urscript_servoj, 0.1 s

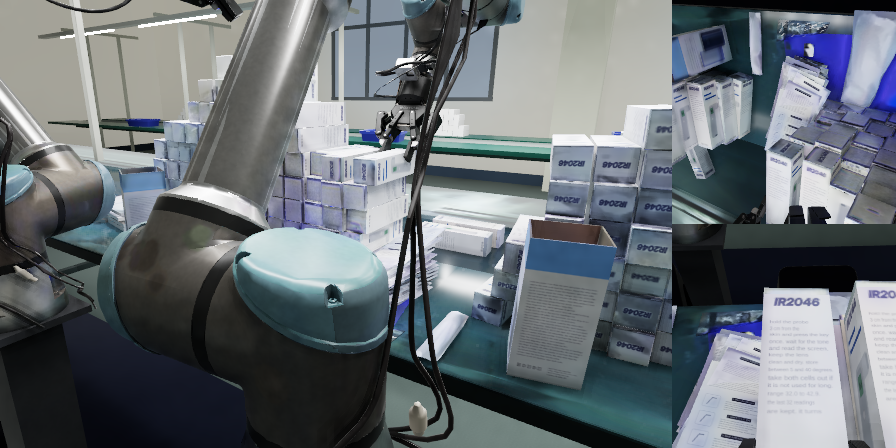R joints 95 -55 56 -56 -86 6, 551 -107 233, -58 2 -82, 5 100 0, 50. L joints 17 -131 111 -105 -75 -74, 288 61 475, 42 -46 -78, 1 86 -50, 5. Camera -245 -486 347, 80 53 -29, 55 -84 0
servoj([1.6581, -0.9578, 0.9819, -0.9848, -1.4998, 0.1088]) # right
rq_move(108) # right
servoj([0.3043, -2.2914, 1.9352, -1.8401, -1.3078, -1.2891]) # left
rq_move(239) # left

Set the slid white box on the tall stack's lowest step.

servoj([1.6550, -0.9582, 0.9823, -0.9839, -1.5015, 0.1064]) # right
rq_move(101) # right
rq_move(238) # left
